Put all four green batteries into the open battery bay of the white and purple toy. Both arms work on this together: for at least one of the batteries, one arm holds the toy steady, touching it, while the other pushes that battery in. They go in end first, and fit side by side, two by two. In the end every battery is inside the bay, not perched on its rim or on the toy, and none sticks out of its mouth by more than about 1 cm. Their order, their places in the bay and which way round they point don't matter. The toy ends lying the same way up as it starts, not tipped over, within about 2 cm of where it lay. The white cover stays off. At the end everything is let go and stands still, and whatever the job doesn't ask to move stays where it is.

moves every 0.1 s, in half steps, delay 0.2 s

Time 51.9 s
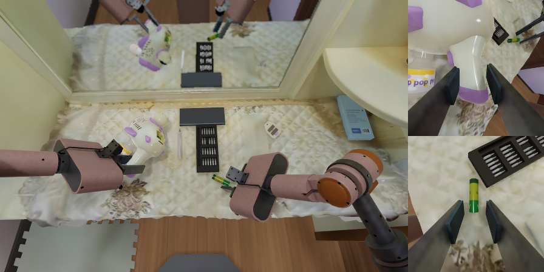C564 R511646285457586525548498588030e592605205 L454632293557579524568472432033e384604205

R502500500500500500488
R502500500500500500489
R500500500500500500489
hold
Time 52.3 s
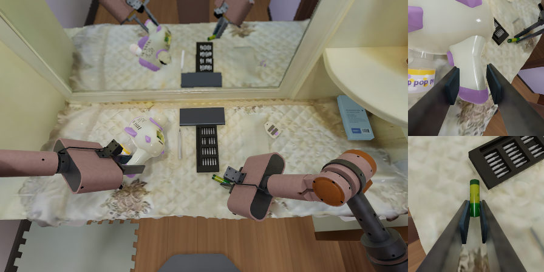C564 R510647285456586525548499588013e591605205 L454632293557579524568472432033e384604205

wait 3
R500480500
R500460498
R494428510510490498490
R487406523519480494490
R472416547540460487490
R461434562557442481490
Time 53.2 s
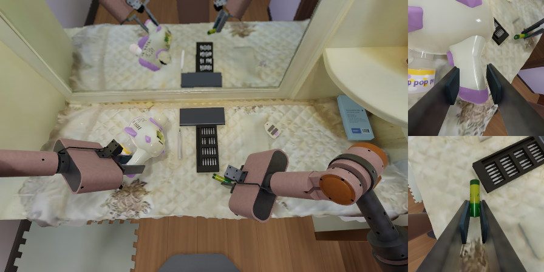C564 R509638285457587526543495590013e591603208 L454632293557579524568472432033e384604205

R456444567561438478490
R456446569561438478490
R456448567559438479490
R458448569561438478490
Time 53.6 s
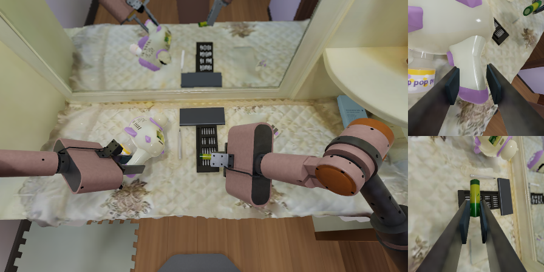C564 R501624297454579541501455589013e594597220 L454632293557579524568472432033e384604205

R449456565557440479490
R442468562555444479490
R436504533532468489490
R430536508510490498490
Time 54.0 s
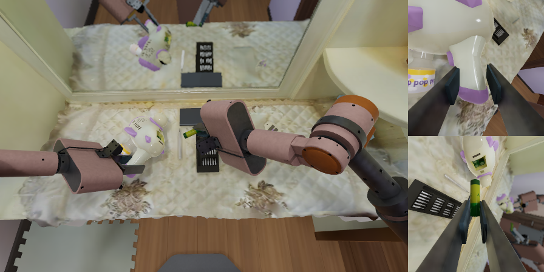C564 R491615311445567550456426551013e597590231 L454632293557579524568472432033e384604205

R439532493
R456524485
R477510491
R493502497
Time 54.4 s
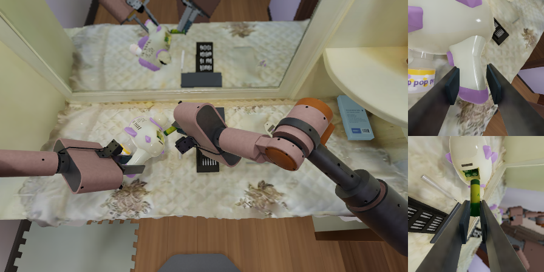C564 R479618314442564551450423539013e591588235 L454632293557579524568472432033e384604205

hold
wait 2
R497504507
R494510512
R495510507
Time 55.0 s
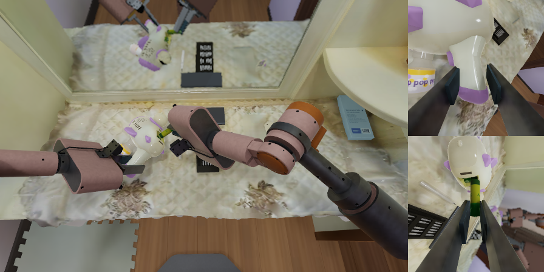C564 R477619313442564551450423539013e589589235 L454632293557579524568472432033e384604205

R496506499
R495504497
R493506495
R493504497
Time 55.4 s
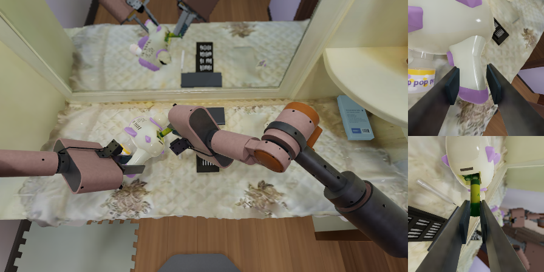C564 R476621314442564551450423539013e588589235 L454632293557579524568472432033e384604205

hold
hold
hold
R499500496
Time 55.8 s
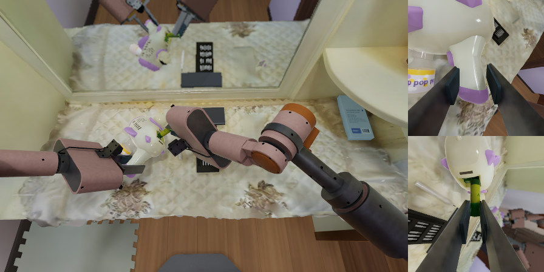C564 R475621314442564551450423539013e587589234 L454632293557579524568472432033e384604205

R496502493
R483508489
R475512487
R470512484
R472512486
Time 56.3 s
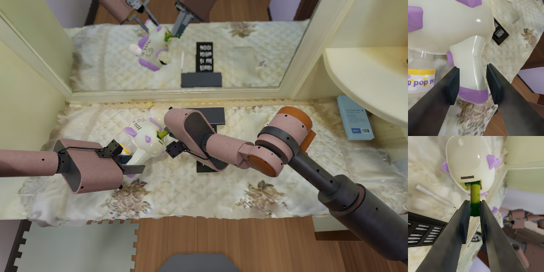C564 R473622313442564551450423539013e586589234 L454632293557579524568472432033e384604205

R482506492
R493502497
hold
hold
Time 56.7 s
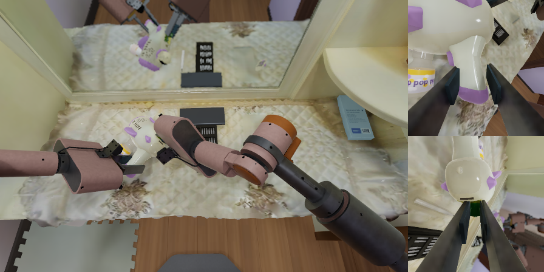C564 R469624310442564551450423539013e583590233 L454632293557579524568472432033e384604205

hold
R500500500500500500514
R500500500500500500510
hold
hold
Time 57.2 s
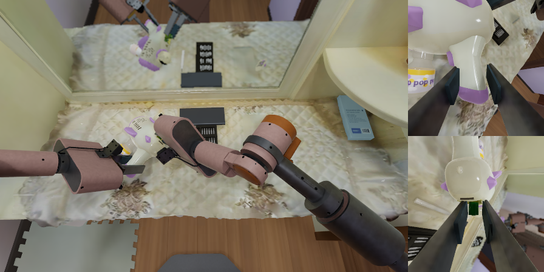C564 R469624310442564551450423539022e583590233 L454632293557579524568472432033e384604205

hold
hold
hold
R514496507
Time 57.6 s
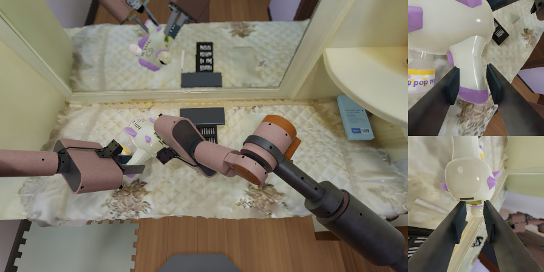C564 R469624310442564551450423539023e583590233 L454632293557579524568472432033e384604205

R528492514
R528500524
R524510532
R513508520
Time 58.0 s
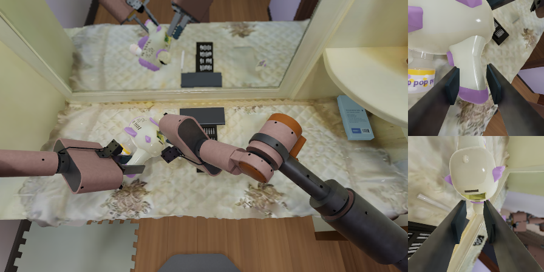C564 R472625311442564550449423539023e585590233 L454632293557579524568472432033e384604205

R506504507
hold
hold
hold
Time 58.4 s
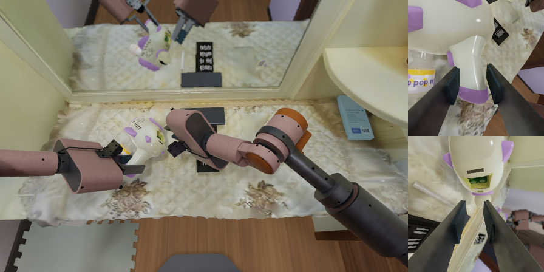C564 R475626315442564550450423540023e587589234 L454632293557579524568472432033e384604205

R513490501498496500500 L500500500500500500526
R525482503496492501500 L500500500500500500526
R538470494489484507511 L500500500500500500511
R543460480484476510511 Le479496507
R540464485485478507510 L491490496e471494509
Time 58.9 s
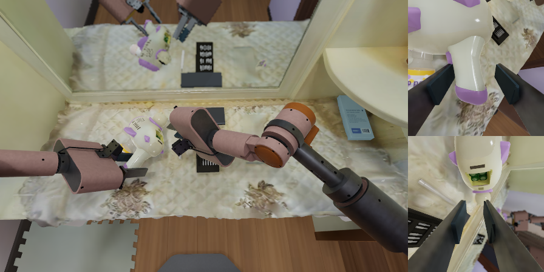C564 R477624314439565545448424539027e590588236 L454632293557579524568472432059e384604205

R532470489489482507507 L482478492
R517484494493492504500e508500498 L477462487
R506496501e494506493 L473448481
L480440474
